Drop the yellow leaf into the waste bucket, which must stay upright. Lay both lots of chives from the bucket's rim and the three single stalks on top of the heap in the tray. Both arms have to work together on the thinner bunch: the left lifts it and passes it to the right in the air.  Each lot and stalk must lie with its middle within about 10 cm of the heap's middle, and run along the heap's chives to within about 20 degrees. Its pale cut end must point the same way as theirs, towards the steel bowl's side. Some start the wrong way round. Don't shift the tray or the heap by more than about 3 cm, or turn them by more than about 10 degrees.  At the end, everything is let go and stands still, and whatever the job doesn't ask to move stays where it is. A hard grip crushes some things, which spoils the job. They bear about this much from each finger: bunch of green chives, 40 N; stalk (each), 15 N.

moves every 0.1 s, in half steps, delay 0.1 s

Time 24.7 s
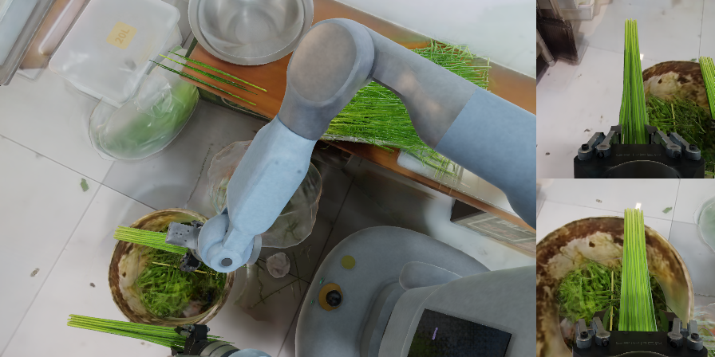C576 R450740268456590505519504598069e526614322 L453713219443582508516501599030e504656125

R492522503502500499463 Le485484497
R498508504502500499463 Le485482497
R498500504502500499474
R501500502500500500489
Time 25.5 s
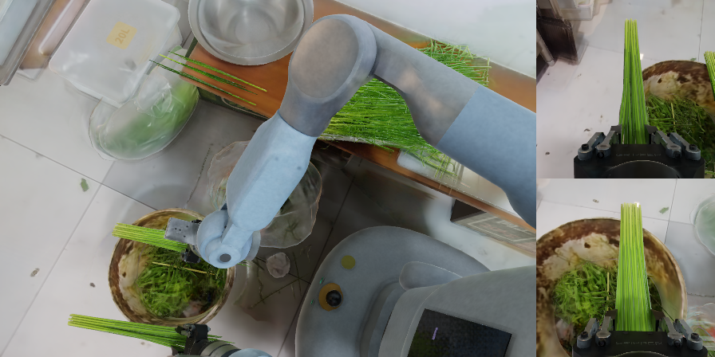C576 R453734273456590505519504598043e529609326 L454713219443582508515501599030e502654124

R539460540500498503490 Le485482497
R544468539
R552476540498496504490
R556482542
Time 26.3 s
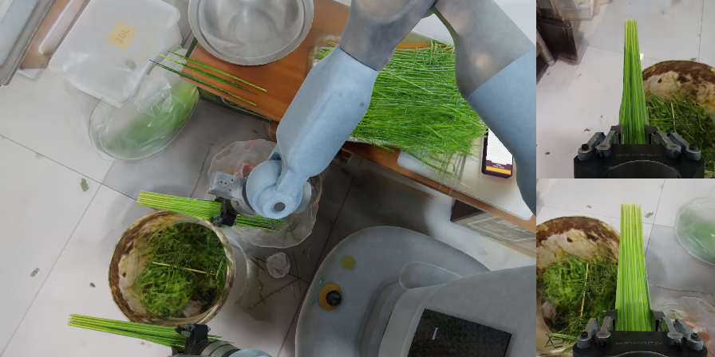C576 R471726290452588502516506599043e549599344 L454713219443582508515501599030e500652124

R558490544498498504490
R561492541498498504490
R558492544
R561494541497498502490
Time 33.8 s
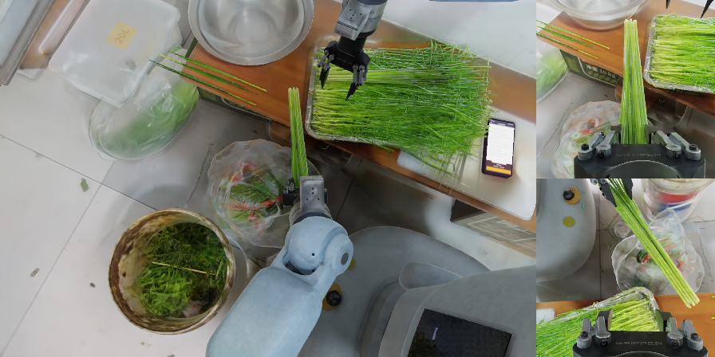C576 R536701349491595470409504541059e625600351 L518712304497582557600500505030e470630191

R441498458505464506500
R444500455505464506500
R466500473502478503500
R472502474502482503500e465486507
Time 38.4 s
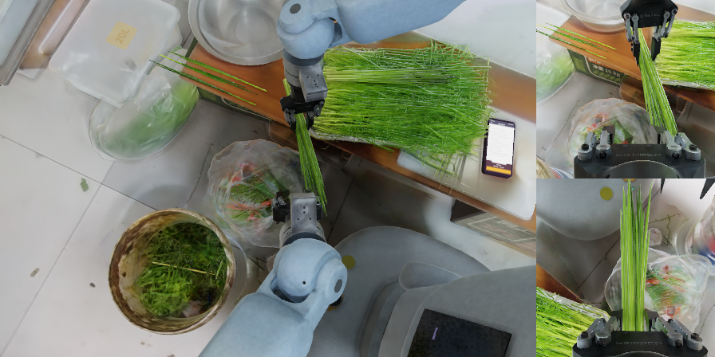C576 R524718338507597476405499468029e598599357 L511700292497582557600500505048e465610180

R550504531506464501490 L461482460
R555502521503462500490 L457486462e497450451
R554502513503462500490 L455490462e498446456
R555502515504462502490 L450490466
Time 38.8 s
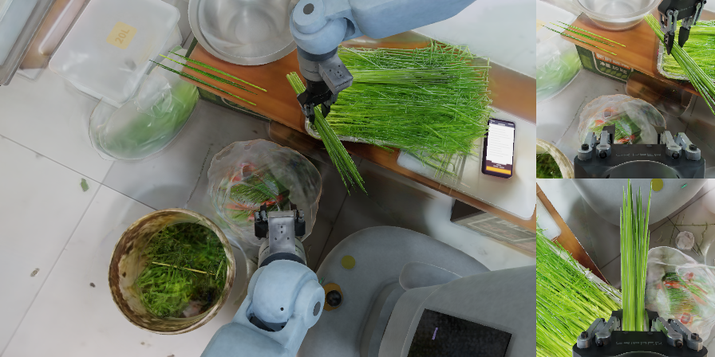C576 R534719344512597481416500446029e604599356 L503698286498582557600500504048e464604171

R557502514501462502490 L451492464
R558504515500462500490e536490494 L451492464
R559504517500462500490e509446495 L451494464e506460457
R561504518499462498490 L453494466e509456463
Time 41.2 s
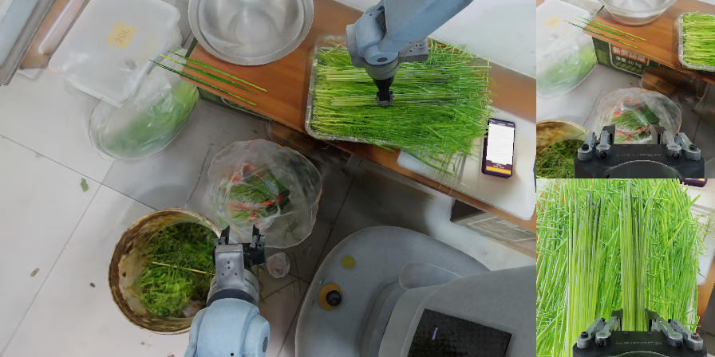C576 R576732360533595499500499400029e571570348 L487695275497582557600500504048e466586160

hold
hold
hold
hold
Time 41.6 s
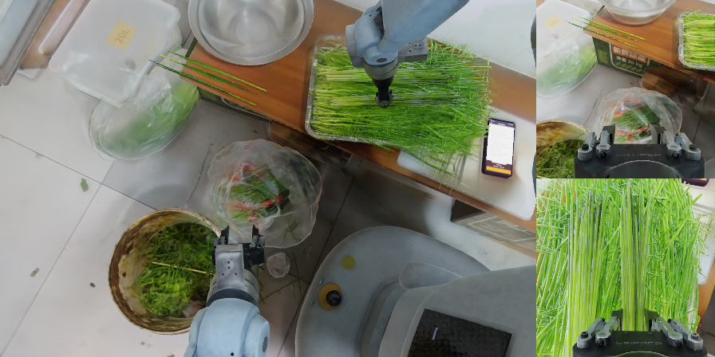C576 R576732361533594499500499400029e569570347 L487695275498582557600500504048e466585160

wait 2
R500500500500500500516
R500500500500500500516
R487476500500500503512
R473452498499502506500e494452477
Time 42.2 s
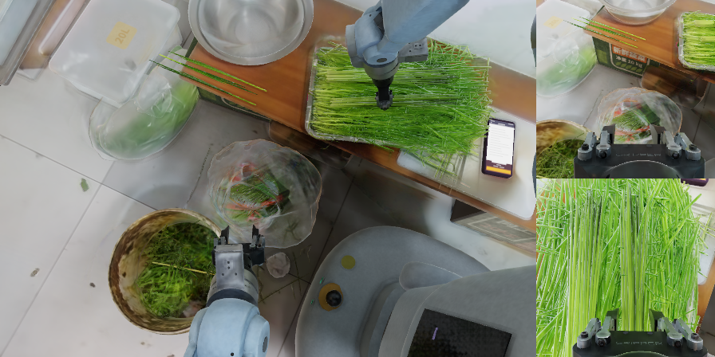C576 R576730360532595498499498400044e569569347 L487695275498582557600500504048e466585160

R448458503502504512500e490458477
R434478507501506514500
R431492506500508516500
R422494514501508517500
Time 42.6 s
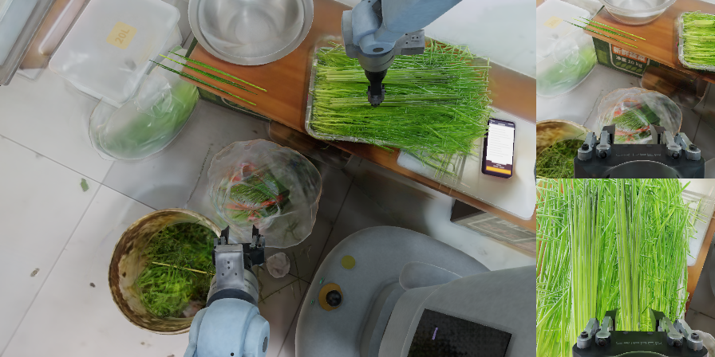C576 R562724360522597496494498400044e569563344 L487695275498582557600500504048e466585160

R423496515502510519500
R423498515504510518500
R424498517502508516472e494504499
R423498515502508516472e493506501
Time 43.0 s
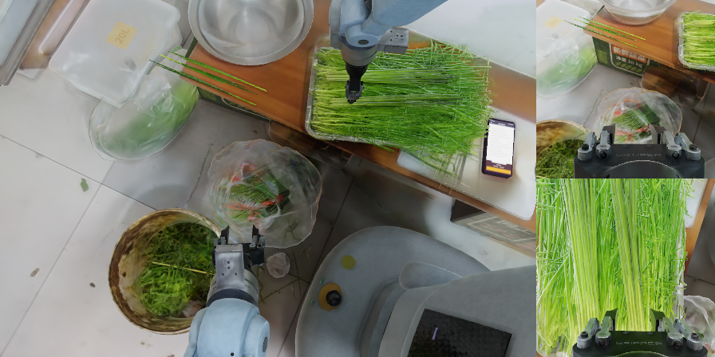C576 R549724362512599496488497401036e570564345 L487695275498582557600500504048e466585160

R424500517502508516481
R423502515504508518495
R426504516504508518500
R427506512502508516500
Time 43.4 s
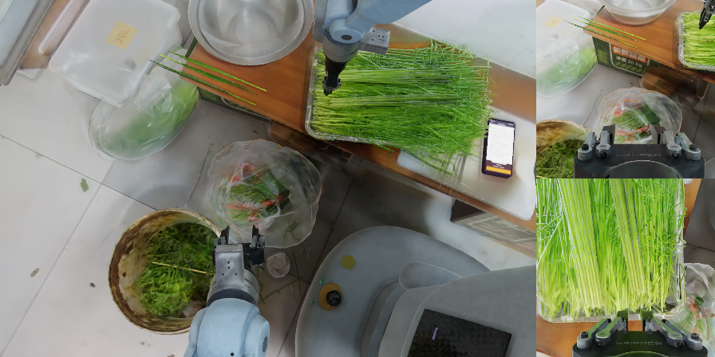C576 R532724365498600498482497402017e569566346 L487695275498582557600500504048e466585160

R427506514502510516500
R427506514502510516500
R427508514504508518500
R426510513504508518500
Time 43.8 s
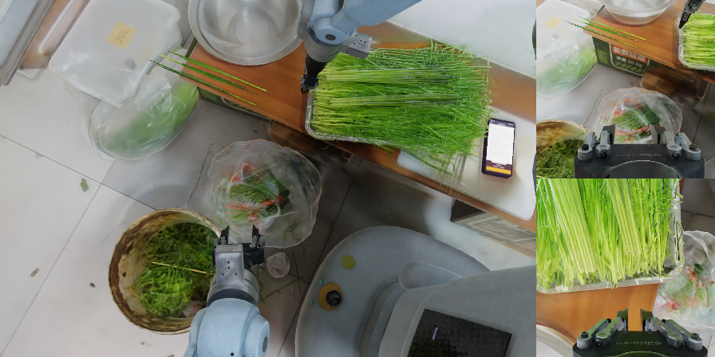C576 R517726367486599500476496403017e567570347 L487695275498582557600500504048e466585160

R427510512504510515500
R426510513504510515500
R425512511504508518500
R429516513505508516500
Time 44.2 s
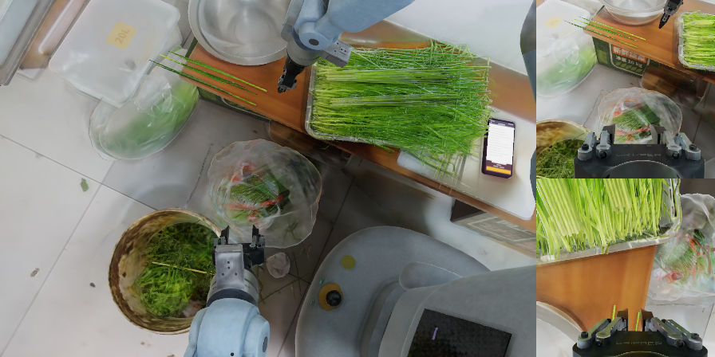C576 R504728368476597503470495405017e565575347 L487695275498582557600500504048e466585160

R432520513504508515500
R430522512504506515500
R434530517506508513500
R437536517504508512500
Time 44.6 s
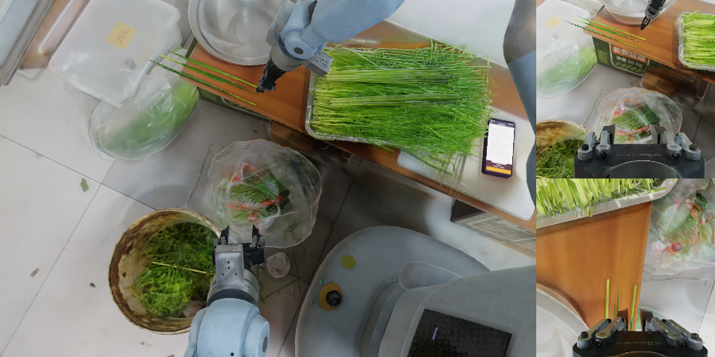C576 R490732371467594507465495407017e560582348 L487695275498582557600500504048e466585160

R463522511503504508500
R473524514502504506500
R468530515502504506500
R469532512502502506500
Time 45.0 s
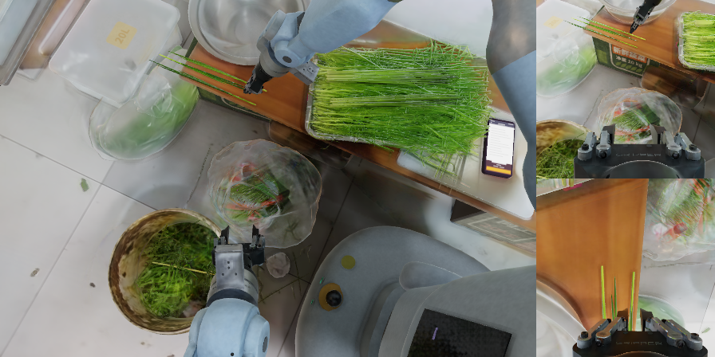C576 R482739373462592510462494408017e556590347 L487695275498582557600500504048e466585160

R479516509
R487514510502502503500
R485516510
R488520507
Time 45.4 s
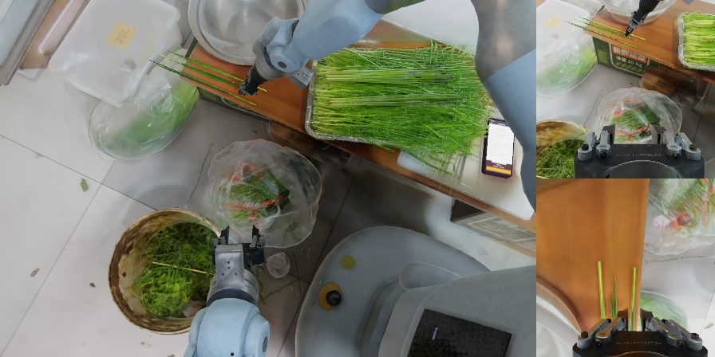C576 R480742374461591511461494408017e554594346 L487695275498582557600500504048e466585160

R488514507
R489512506501502502500
R489510506
R492512506
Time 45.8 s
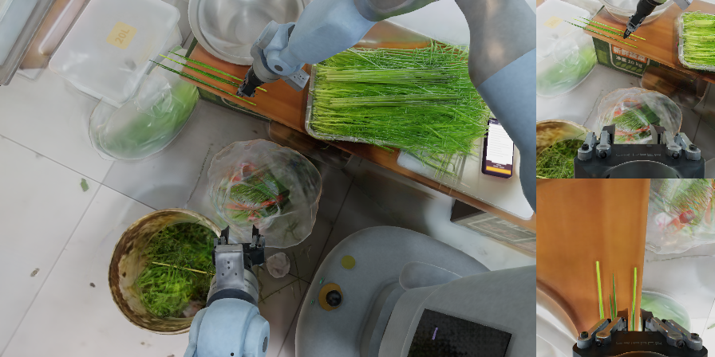C576 R479745375460591511461494408017e552598346 L487695275498582557600500504048e466585160

R491512507501500502500
R492506503
R494500502
R494498502
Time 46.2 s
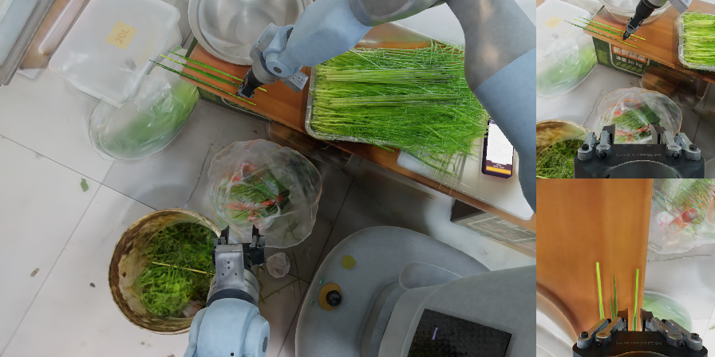C576 R478747376460591511461494408017e551600345 L487695275498582557600500504048e466585160

R494498502
R494498502
hold
hold
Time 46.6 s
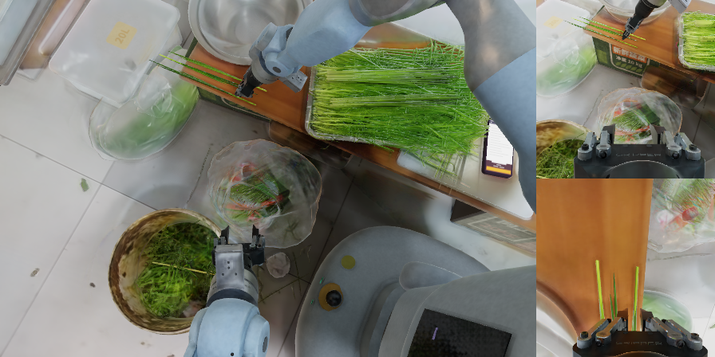C576 R477747376460591512461494408017e551600345 L487695275498582557600500504049e466585160

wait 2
R499506498
R499512496501502502500
R498514494
R499514493
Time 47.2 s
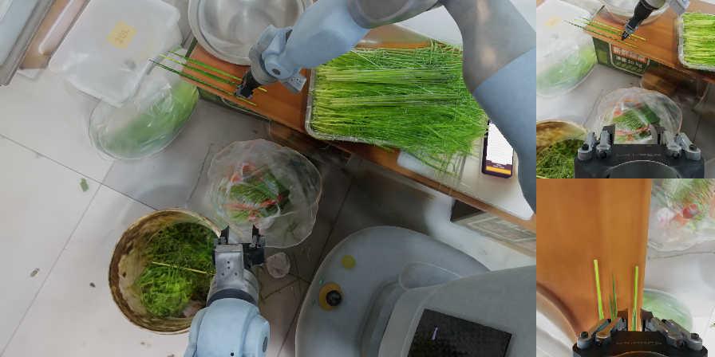C576 R477749375459590513460494409017e551601345 L487695275498582557600500504049e466585160

R499510496
R500506503
R498506504
R497508502
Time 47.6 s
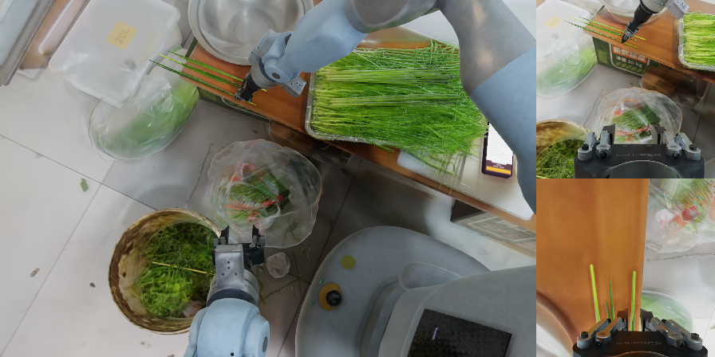C576 R477750375459590513460495409017e550603345 L487695275498582557600500504049e466585160

R496508501
R497508502
R498506501
R498506501
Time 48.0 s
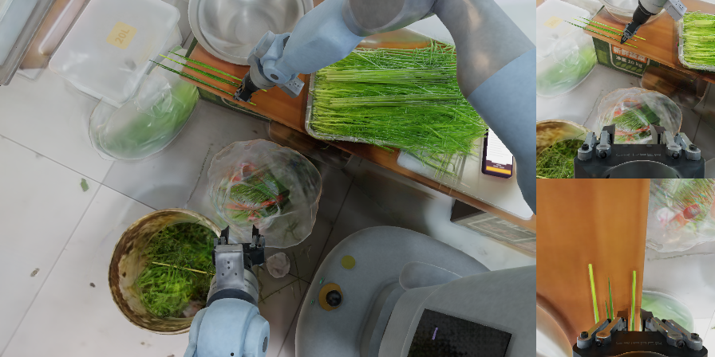C576 R475751376459590513460495409016e549604344 L487695275498582557600500504049e466585160

R500500500
R500500500
hold
hold
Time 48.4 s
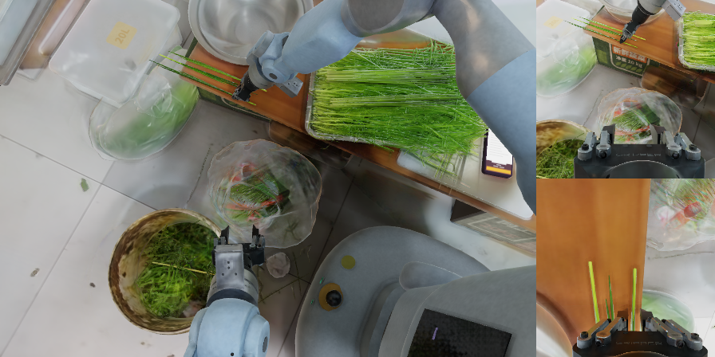C576 R475751376459590513460495409016e549605344 L487695275498582557600500504049e466585160

R502502499
R502504499
R502504499500500500490
R502504499500500500490
R502504499500500500494
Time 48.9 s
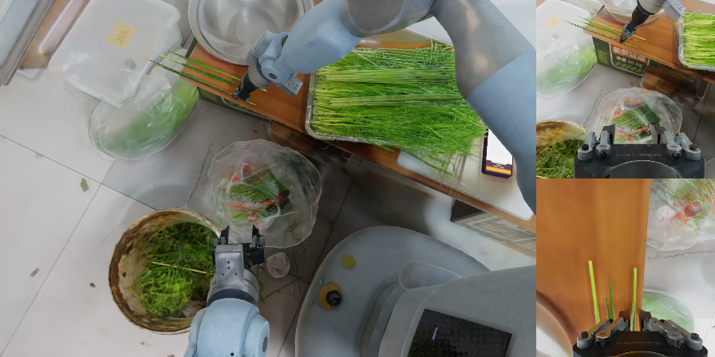C576 R475752376459590513460495409007e549605344 L487695275498582557600500504049e466585160

hold
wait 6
R512482493
R521460488
R525442483501504502500
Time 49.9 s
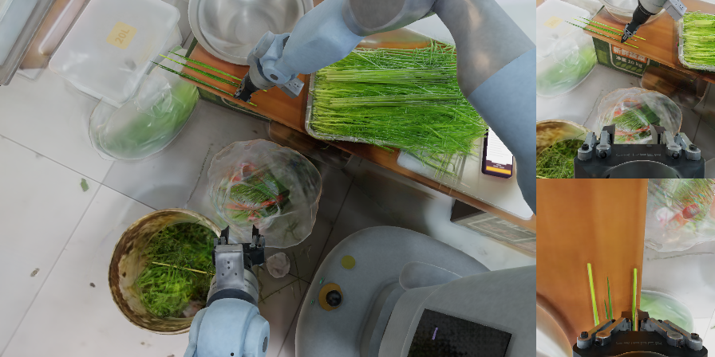C576 R477748375459590513460495409007e551601345 L487695275498582557600500504049e466585160

R523438474500508503500
R523440461498508501500
R523438464498508501500
R525438465498514501500
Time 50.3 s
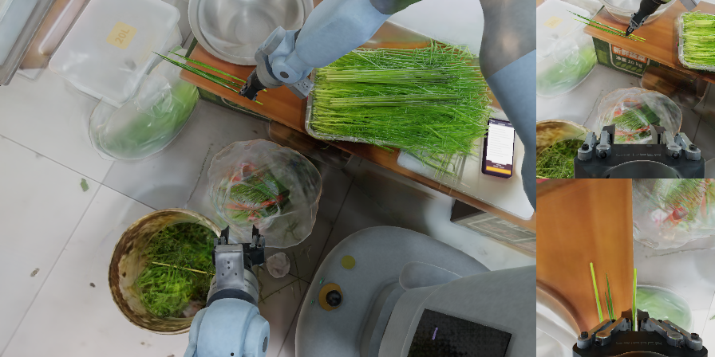C576 R482734369459590517453495412007e558587347 L487695275498582557600500504049e466585160

R530438471500520500500
R534448475502528499500
R535456483502536496500
R534466485501538494500
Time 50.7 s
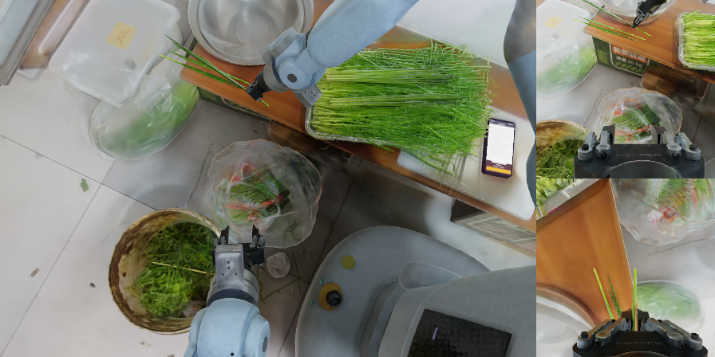C576 R490725366467590527434498425007e562579348 L487695275498582557600500504049e466585160

R527468492502536496500
R527476499501536494500
R526480500501538494500
R524482504501538494500
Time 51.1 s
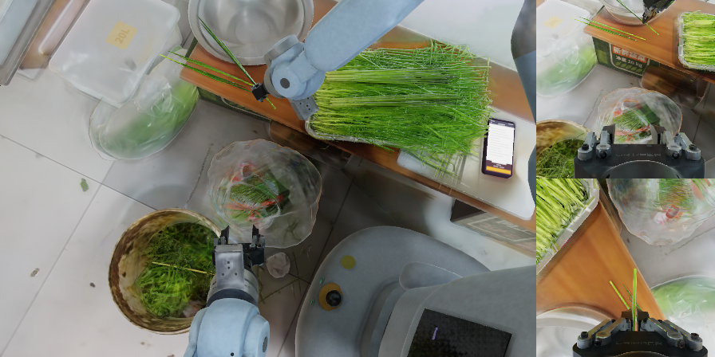C576 R497720367480591536415502447007e563577348 L487695275498582557600500504049e466585160

R522486503501536494500
R522488508501536494500
R520488509499536493500
R520488512501538494500
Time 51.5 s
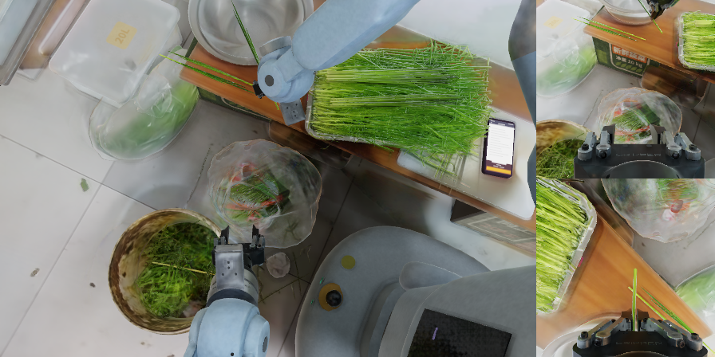C576 R502719368494592538405507469007e562577347 L487695275498582557600500504049e466585160

R521490514499538496500
R526492513499538496500
R527492514499538496500
R529494510499538496500
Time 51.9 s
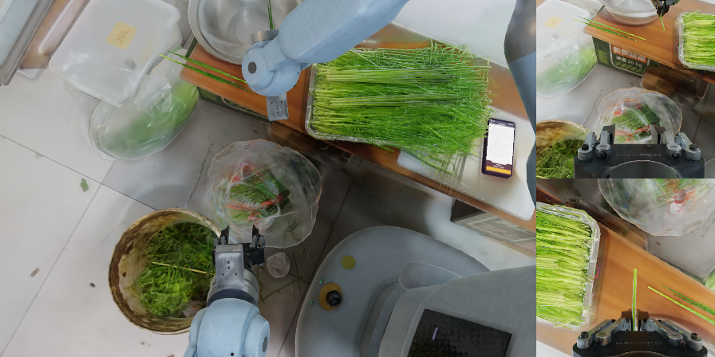C576 R509717369510593537401511500007e561579347 L487695275498582557600500504049e466585160

R530494512500540497500
R533496510499540498500
R536498510499540498500
R539498510499540498500
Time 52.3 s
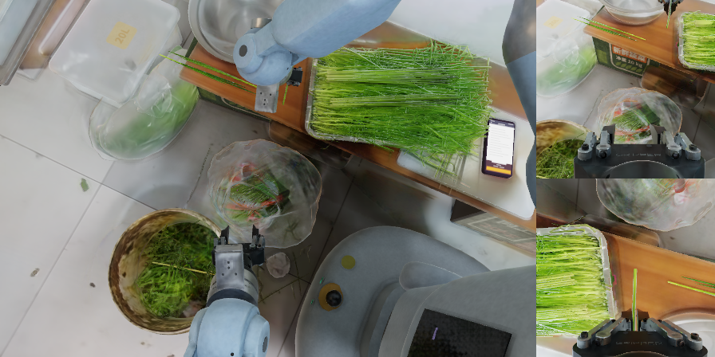C576 R516717370521593532404513525007e562581348 L487695275498582557600500504049e466585160

R540500509500540500500
R545500508501540502500
R548502506500540500500
R549504504502540499500
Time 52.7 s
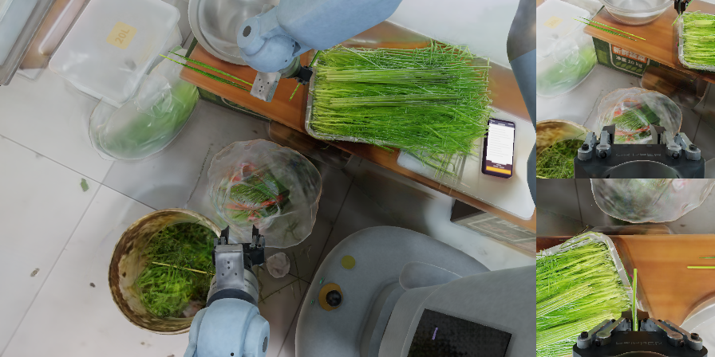C576 R526717370529593524415513551007e565582350 L487695275498582557600500504049e466585160

R549504504503540500500e518498506
R556506499504538502500e484462487
R561506506507538499500
R565504507510536497500
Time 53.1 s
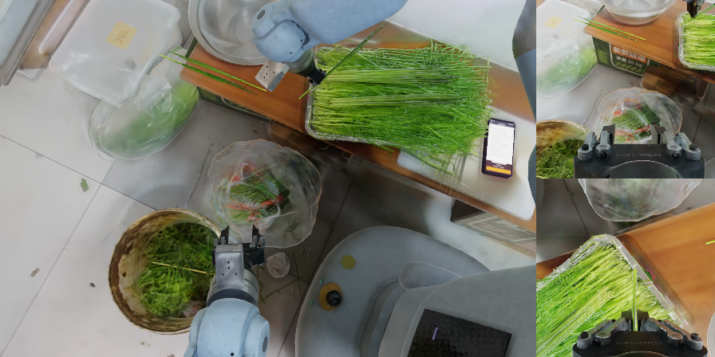C576 R538719369535592516437511577007e564578348 L487695275498582557600500504049e466585160

R566506506509536498500
R569508504510536497500
R568510502510538497500e466480476
R564512500509536495500
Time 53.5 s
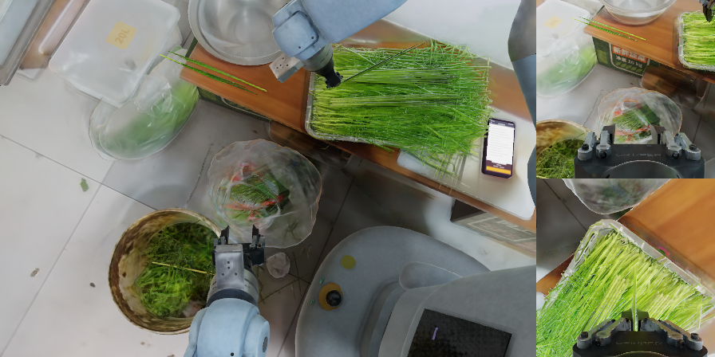C576 R549722368539591512458506591007e558573344 L487695275498582557600500504049e466585160

R561516503509536495500
R540510502505520496500e472500484
R532510505508516497500e474504487
R529514505509522498500
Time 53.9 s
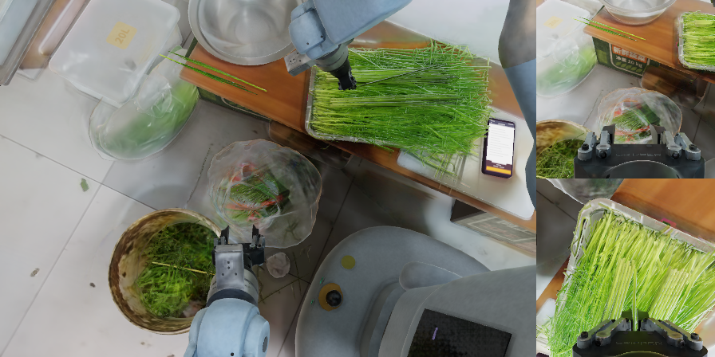C576 R558725368542590508478501598007e553573341 L487695275498582557600500504049e466585160

R540516502506524495500
R522510503503514498500e473508486
R512510506503508498500e461508480
R511512507505510496500
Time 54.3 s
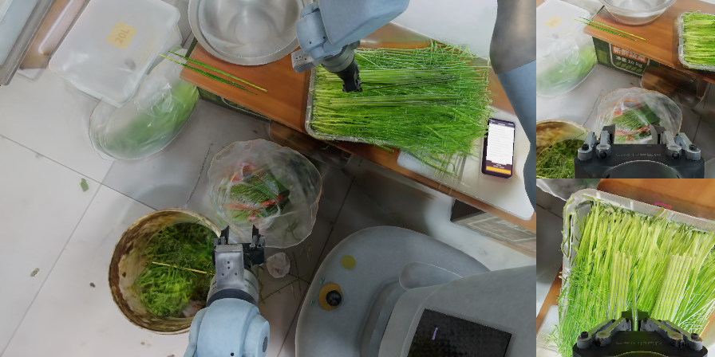C576 R562727367545589506488500599007e549575340 L487695275498582557600500504049e466585160

R513514507506510498500
R509512505506510498500e465514479
R508512501503510498500e455514472
R509510508505506496500
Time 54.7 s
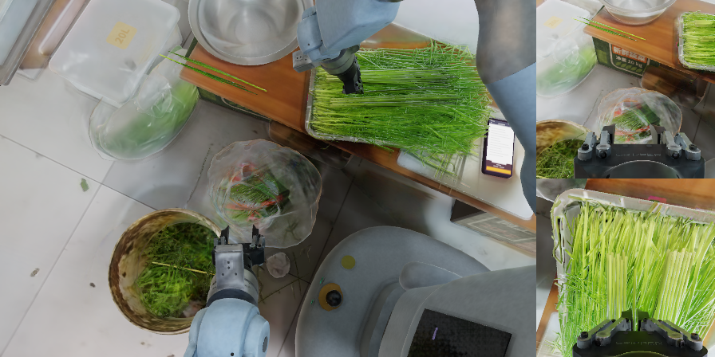C576 R564730367546588505496497600007e544578337 L487695275498582557600500504049e466585160

R512510508506508498500
R507506505502506499500e467512475
Re467508475
R502496509
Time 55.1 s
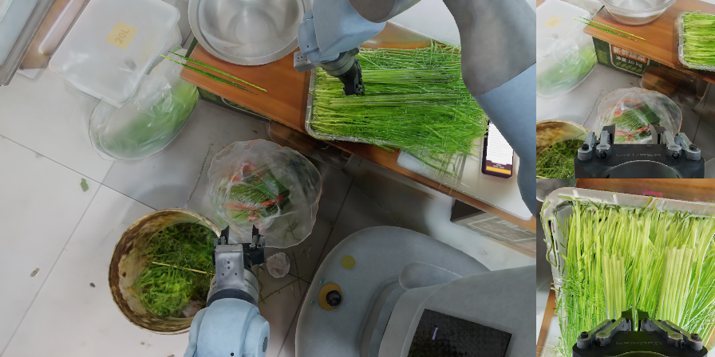C576 R565731368548588505499495600007e539581334 L487695275498582557600500504049e466585160

R502498503
hold
hold
hold
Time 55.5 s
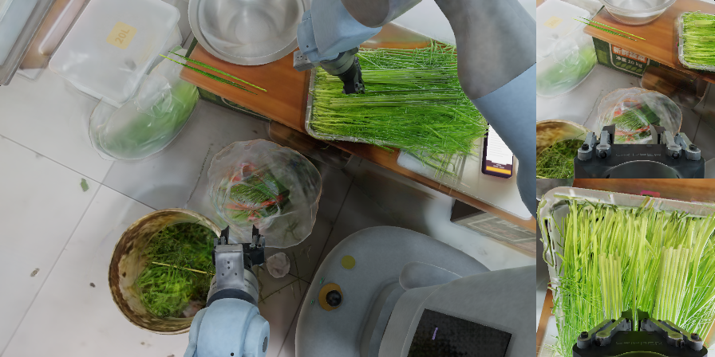C576 R566731368548588505499495600007e538581333 L487695275498582557600500504049e466585160

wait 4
R500500500500500500508
R500500500500500500508
R493472501500492500507e467480462
R486446498500482500500e462456446
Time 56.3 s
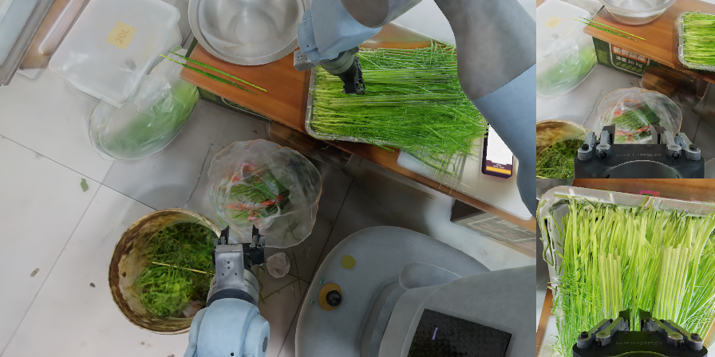C576 R564728368547588506495495600014e535578329 L487695275498582557600500504049e466585160

R478446502500470497500
R480464498498464497500
R475480497497462500500
R472484500498462501500
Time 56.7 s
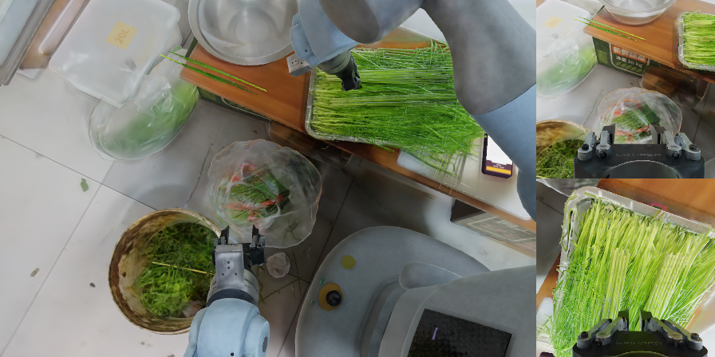C576 R559721369545588516473496596015e531572322 L487695275498582557600500504049e466585160

R472490500497462502500
R470492501497462502500e510476497
R471494502497462502500e519476508
R469496499495462504500
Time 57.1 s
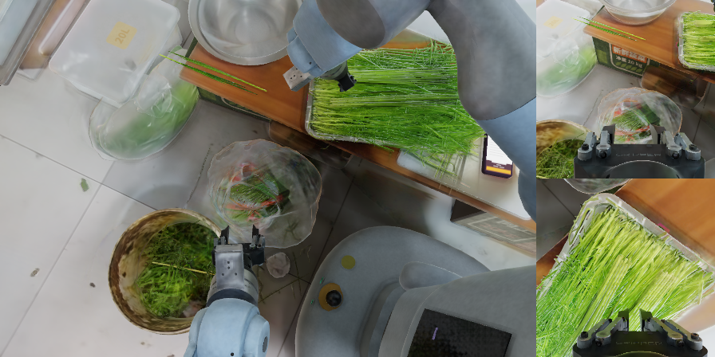C576 R553719371537589527446497584015e531567319 L487695275498582557600500504049e466585160

R470498501497462502500
R471496502497462502500e520482512
R471496502497462502500e530482525
R470498501495464504500
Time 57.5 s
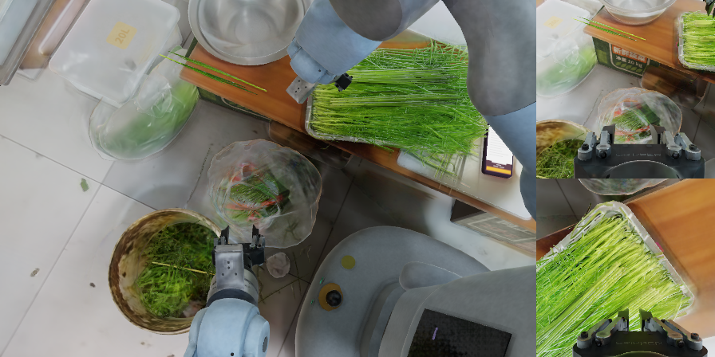C576 R546718373526590534425497566015e533564320 L487695275498582557600500504049e466585160

R466502499496462501500
R470500504497462500500e514494512
R470502504499462498500e521494519
R468504502498464501500
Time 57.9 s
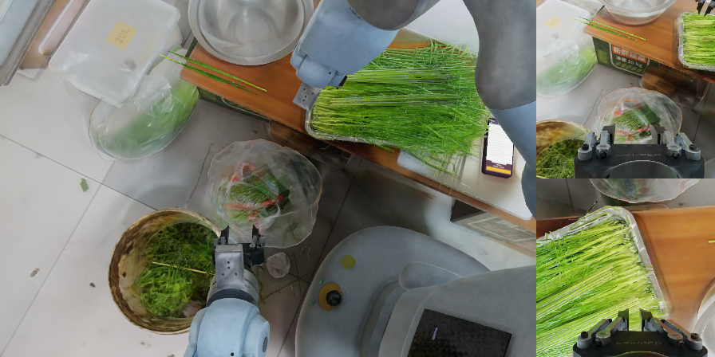C576 R537719374514591539408498539015e535562320 L487695275498582557600500504049e466585160

R464506500498462501500
R471506502500462497500
R471508502500460497500e507504512
R473510501500460497500e515506522
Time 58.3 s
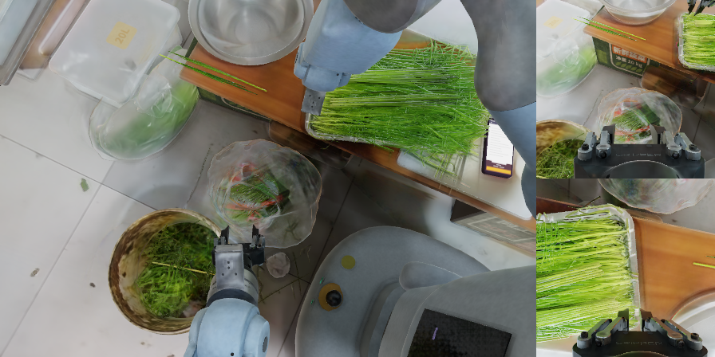C576 R530719375505591542401499513015e534563320 L487695275498582557600500504049e466585160

R472510500502464499500
R466512499503464498500
R470514501503462498500e499514508
R470514501503460498500e505516516
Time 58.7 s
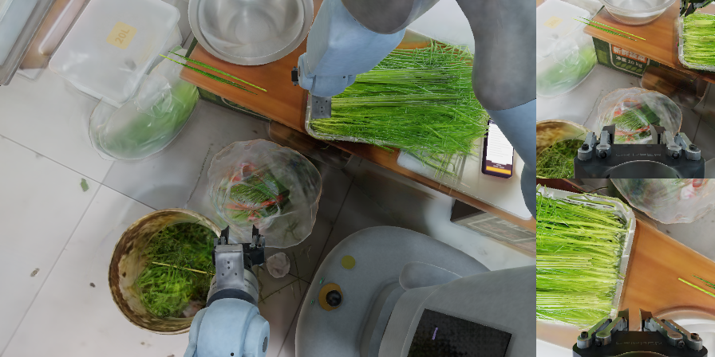C576 R523721375494590543401501485015e534565321 L487695275498582557600500504049e466585160

R470516501504464499500
R467518500507464499500
R467518503507462499500e495526509
R468518505507462499500e502524516
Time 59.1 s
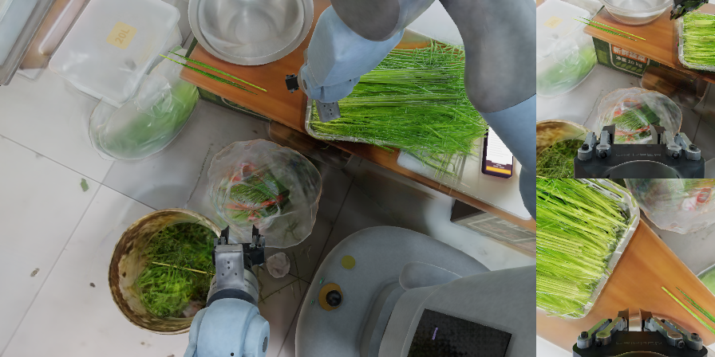C576 R515725375481588543411503455015e532570322 L487695275498582557600500504049e466585160

R467522506507464502500
R465524505507462502500
R468526508508462501500
R465528510508462501500e497540515
